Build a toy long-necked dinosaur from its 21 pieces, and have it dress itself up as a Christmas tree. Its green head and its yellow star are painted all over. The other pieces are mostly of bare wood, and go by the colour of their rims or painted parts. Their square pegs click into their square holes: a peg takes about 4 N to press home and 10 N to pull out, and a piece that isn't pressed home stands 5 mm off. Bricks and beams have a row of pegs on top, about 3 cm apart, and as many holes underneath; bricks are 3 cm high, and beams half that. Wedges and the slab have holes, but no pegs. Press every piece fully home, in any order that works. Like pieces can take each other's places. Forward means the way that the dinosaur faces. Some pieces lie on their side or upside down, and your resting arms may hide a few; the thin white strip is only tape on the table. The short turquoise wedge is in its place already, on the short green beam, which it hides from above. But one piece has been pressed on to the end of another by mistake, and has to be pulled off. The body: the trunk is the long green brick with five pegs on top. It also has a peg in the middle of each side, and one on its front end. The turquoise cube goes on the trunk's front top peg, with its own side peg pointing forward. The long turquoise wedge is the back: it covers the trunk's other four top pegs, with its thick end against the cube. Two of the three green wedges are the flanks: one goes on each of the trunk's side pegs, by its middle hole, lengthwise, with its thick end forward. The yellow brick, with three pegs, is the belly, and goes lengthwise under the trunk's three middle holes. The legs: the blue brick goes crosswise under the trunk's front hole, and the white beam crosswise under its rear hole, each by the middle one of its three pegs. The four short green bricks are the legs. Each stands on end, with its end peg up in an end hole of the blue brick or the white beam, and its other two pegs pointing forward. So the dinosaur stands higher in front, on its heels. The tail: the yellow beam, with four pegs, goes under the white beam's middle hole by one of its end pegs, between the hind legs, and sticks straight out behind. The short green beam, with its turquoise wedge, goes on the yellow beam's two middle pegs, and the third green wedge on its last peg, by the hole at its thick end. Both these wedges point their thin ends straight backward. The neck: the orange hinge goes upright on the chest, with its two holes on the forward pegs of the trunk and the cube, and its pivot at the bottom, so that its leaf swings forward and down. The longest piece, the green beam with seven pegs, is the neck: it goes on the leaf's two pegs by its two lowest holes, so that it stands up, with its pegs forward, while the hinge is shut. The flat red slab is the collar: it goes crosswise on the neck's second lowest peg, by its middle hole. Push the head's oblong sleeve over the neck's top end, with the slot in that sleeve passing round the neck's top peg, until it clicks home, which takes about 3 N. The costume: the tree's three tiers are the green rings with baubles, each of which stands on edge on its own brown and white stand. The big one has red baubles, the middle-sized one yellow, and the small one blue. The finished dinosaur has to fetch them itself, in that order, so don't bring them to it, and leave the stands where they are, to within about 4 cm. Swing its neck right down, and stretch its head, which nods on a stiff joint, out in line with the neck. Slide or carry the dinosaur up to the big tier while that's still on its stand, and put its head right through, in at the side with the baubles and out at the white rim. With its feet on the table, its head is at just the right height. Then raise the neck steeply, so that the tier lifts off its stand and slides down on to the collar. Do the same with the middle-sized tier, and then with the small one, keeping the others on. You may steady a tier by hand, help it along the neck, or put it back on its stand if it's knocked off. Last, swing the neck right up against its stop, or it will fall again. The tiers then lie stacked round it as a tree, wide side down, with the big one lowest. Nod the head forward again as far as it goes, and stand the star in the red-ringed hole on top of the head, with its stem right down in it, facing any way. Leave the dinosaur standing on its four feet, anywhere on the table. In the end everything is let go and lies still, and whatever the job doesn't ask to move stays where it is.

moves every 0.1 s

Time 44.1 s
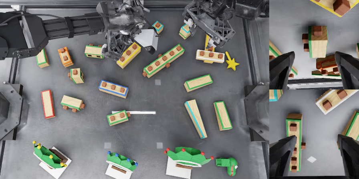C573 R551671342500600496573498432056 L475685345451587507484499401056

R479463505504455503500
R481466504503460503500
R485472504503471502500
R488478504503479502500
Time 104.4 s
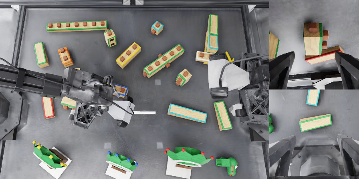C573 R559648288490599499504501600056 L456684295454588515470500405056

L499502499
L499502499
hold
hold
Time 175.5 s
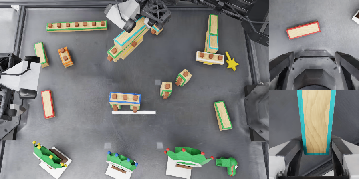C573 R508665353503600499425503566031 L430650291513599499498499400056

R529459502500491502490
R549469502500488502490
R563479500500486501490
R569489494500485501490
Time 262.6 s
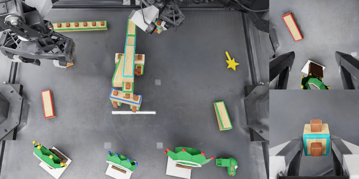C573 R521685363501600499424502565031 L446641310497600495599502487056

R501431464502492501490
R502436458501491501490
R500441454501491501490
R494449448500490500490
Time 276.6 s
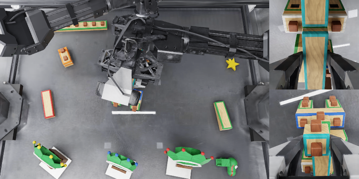C573 R495658301496599486404500526031 L501669329491592463596499474032

R493505502 L499502501
R495503501 L500502501
R496502501
R497502500 L499502501
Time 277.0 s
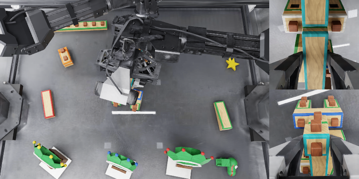C573 R494659301496599485404500526031 L501669329491592463596499474031

R497502500 L499502501
R498502500 L499502501
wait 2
L499502501
hold
R500502502
R501503504
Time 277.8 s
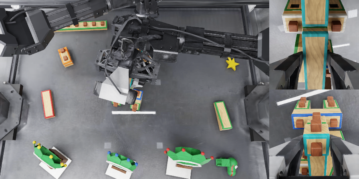C573 R493659302496599485403500526031 L501669329491592463596499474031

R502505506
R502507507501501499490
R503509505
R504507504
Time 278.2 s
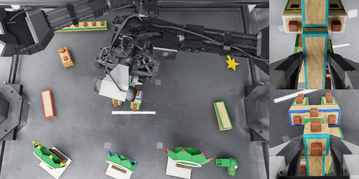C573 R493660303496599486404500526031 L501669329491592463596499474031

R504506501
R504505501 L499502501
R503504500
R503504500 L499502501
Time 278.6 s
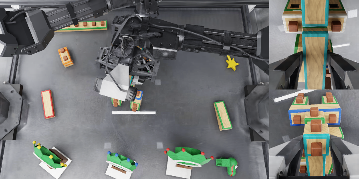C573 R494661304496599486404500527031 L501669329491592463596499474031

R503504500
R502503501
L499502501
hold
L499502501
R501501499 L499502501
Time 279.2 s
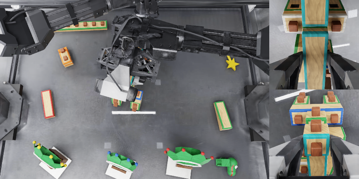C573 R494661304497599486404501527031 L501669329491592463596499474031

R501500498
R500501498
R500501498
R499501498 L499502501
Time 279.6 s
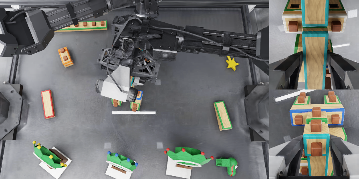C573 R494662304497599486404501527031 L501669329491592463596499474031

R500502498
R500502498 L499502501
R500503498
R501503498
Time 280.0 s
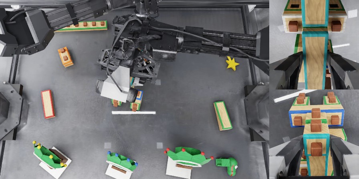C573 R494663304497599486404500527031 L501669329491592463596499474031

R500503498
R500502498
R500501498
R500501498
R501501498
R501501498
R500501498
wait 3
L499502501
R500504499
R500506498
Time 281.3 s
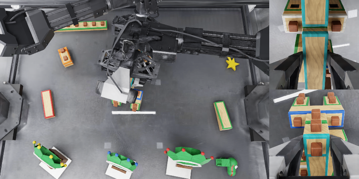C573 R494664303496599486404500527031 L501669329491592463596499474031

R501508500501500499490
R503510502502500497490
R504511504502500497490
R505512505502500496490
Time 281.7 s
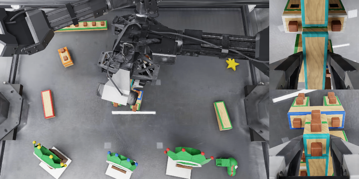C573 R494665303497599487403500526031 L501669329491592463597499474031

R504514505502500496490
R503516504502500497490
R504518506502501496490 L499501502
R506518507503501495490
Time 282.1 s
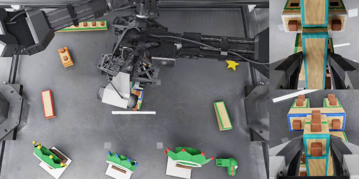C573 R494666303497599489403500525031 L501669329490592463596500474031

R506516509502501495490 L499501503
R507519509502501494490 L499501503
R508521511503501494490 L499501503
R507520510503501494490 L499501503
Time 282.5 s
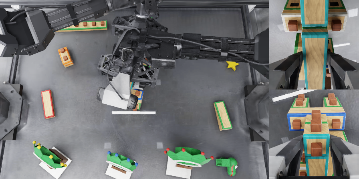C573 R494666303498599490403500525031 L501669329490592463596500474031

R507520510500501495490 L499501503
R508521510497501495490 L499501503
R508520510499501493490 L499501503
R509520510501501489490 L499501503
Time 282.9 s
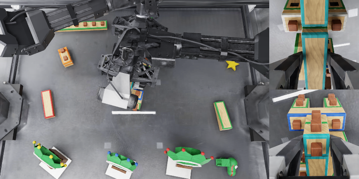C573 R494666303498599489403501525031 L501669329490592463596500474031

R508520511505501491490 L499501503
R507519511507502495490 L499501503
R507520511504502498490 L499501503
R507521510500502500490 L499501503
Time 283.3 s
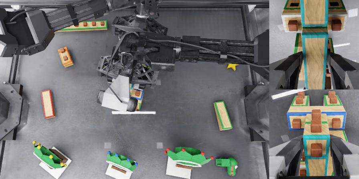C573 R494666303498600493403500524031 L501669329490592463596500474031

R508520509497502497490 L499501503
R508520510496502494490 L499501503
R508520510498502492490 L499501503
R507519510500502493490 L499501503
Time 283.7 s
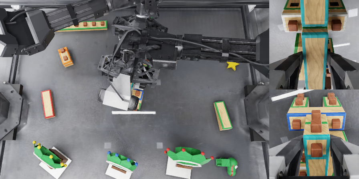C573 R494667303497600491403499525031 L501669329490592463596499474031

R507520510501502493490 L499501503
R507520510501502494490 L499501503
R507519510501501494490 L499501503
R507519510501502494490 L499501503
R507520510501502494490 L499501503
R507520510500502494490 L499501503
R507520511500502494490 L499501503
R507519510500502494490 L499501502
R507520510500502494490 L499501503
R507519510500502494490 L499501503
R507519511500502494490 L499501503
R507519510500502494490 L499501503
R505513508498502496490 L499501503
R503507506496502499490 L499501503
R501503505495502500490 L499501503
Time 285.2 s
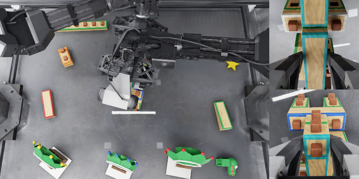C573 R494667303497599489403500525031 L501669329490592463596499474031

R500500504495502501490 L499501503
R500501503496502501514 L499501503
R501501503498502500512 L499501503
R501501503499501500509 L499501503
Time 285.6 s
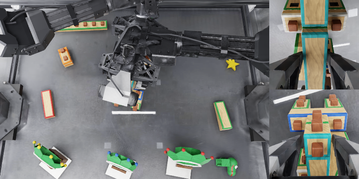C573 R495667303497599486403501526041 L501669329490592463596499474031

R500499503 L499501503
R499499502 L499501503
R499499502 L499501503
R499499502 L499501503
L499501503
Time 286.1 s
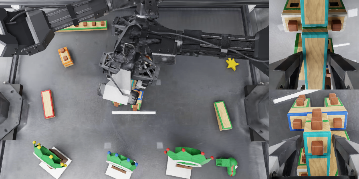C573 R495667303497599486404501527041 L501669329490592463596499474031

R500486499 L499501503
R500474497 L499501503
R503467495500500501516 L499501503
R506465494501499502516 L499501503
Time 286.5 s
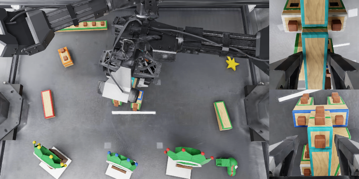C573 R496663303500599485403503526051 L501669329490592463596499474031

R520469490502497503510 L499501503
R532473485503495503500 L499501503
R549482480504492502500 L499500502
R562489477504489501500 L499501500
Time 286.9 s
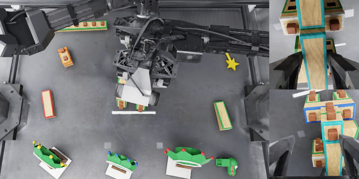C573 R507657300497599489402500521059 L502669328493592462597498477034

R571496475504488500500 L496501502500503501468
R575505475504488499500 L492501504501505502466
R571516479504489499500 L492501506501502502465
R566524484505490500500 L496499502501500501466
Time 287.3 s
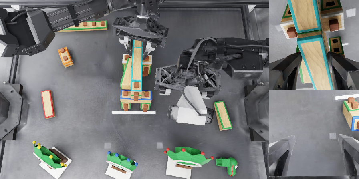C573 R532659292500600492400500509058 L501669328491592462596498474035

R563531488505490500500 L497499501501500501466
R562536489504490500500 L497499501501500501466
R561540491504490499500 L497499502
R560541492504491499500 L497499501
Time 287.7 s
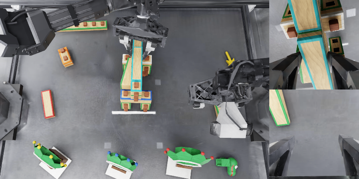C573 R554671289500600497400500498058 L501669328491592462596498474035

R554538494503491499500 L497499501
R549536496503492499500 L497499502
R538528498502494498500 L496499502
R528522498502495498500 L497499501
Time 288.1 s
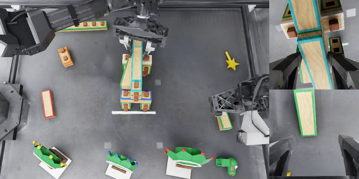C573 R569681287499600499400499491058 L501669328491592462596498474035

R517514499501496498500 L497499501
R509508500501498498500 L497499502
R504505500 L497499502
R503504500 L497499501
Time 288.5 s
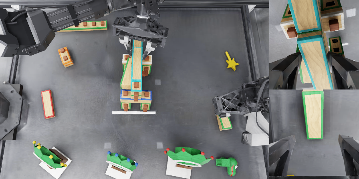C573 R571683287499600500401499489058 L501669328491592462596498474035

R503504500 L497499501
R504504500 L497499501
R503504500 L497499501
R502503499 L497499501
R501502499 L497499501
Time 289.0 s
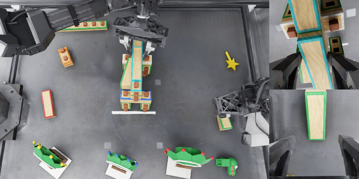C573 R572684287501600500401501488058 L501669328491592462596498474035

L497499502
L497500501
L497499501
R500511499501500501500 L497499501501500501516
R501523497 L497499501501500501516
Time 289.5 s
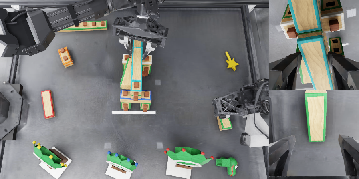C573 R572686286500600501401501488058 L501670329491592463596499474042

R501530497 L497499501501500501513
R500531499 L500497498
R500528500 L502495491501492499500
R500525501 L503493486503482498500
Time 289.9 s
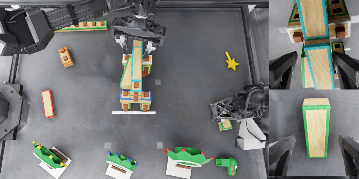C573 R572696286500600501401500488058 L500671330491593463598502481049

R500515501501500500489 L504487477510483497500
R501506501501500500489 L504483467515489496500
R501502500500500500486 L504484458518497497500
R501501500500500500491 L503486457519501498500
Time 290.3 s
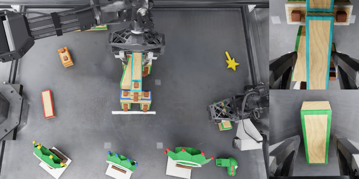C573 R572699286500600502401500488043 L500669320497598479600502496049

R501500500500500500460 L501487460519502499500
R501500500500500500460 L500488463518501499500
R500500500500500500470 L500494474514501498500
R501500500500500500470 L501500482510501497500
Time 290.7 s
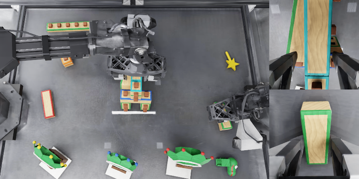C573 R572699286500600502401500488031 L500667309498600499600502495049

R501500500500500500470 L501499492505501497500
L501497497502500497500
L501495498501500498491
L501494498501501498491
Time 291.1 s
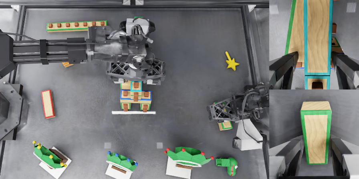C573 R572699286500600502401500488031 L500668309499600501600501496044

L501494498501501499494
L500495497
L501495497
L501497497
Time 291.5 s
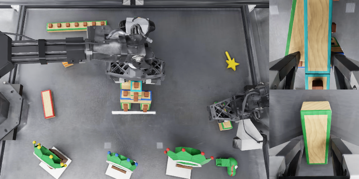C573 R573699286500600502401500488031 L500667308500600502600500495040

R496491501500500502490 L501498498500500499460
R494482501500500503490 L501499499500500499460
R477477502500500510490 L500500500500500500470
R459476504500499518490 L499500500500500500470
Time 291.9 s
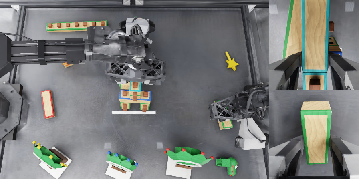C573 R570694286494600502401494488031 L500667308500600502600500495031

R441471507500498526490 L500500500500500500470
R431466511501498531490
R431460513502499532490
R435456514503499532490
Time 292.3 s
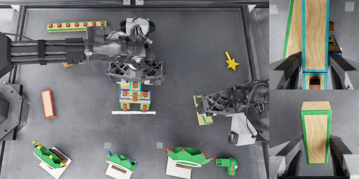C573 R550685289462592503408463485031 L500667308500600502600500495031

R444460515503500528490
R449465518503502526490
R448475528502505529490
R443482538501508533490
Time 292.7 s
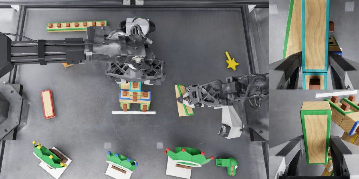C573 R532676296434575507425436484031 L500667308500600502600500495031

R448485543498509537490
R457486541495507538490
R472481532491503540490
R484478525488501540490
